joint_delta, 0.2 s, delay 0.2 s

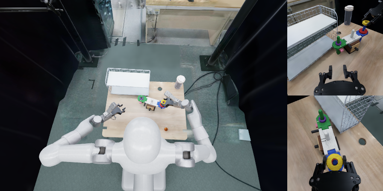R joints 8 44 -17 -101 11 37 51, 433 -164 188, 36 60 -71, 86 -51 1, 46. L joints 8 81 37 -116 -54 -7 -7, 364 195 216, 62 -63 -47, -71 -70 0, 31. Camera -17 -4 1415, 38 2 -92, 3 -100 -1

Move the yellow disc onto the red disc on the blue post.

R493484484539487460488454 L500500500500500500500501
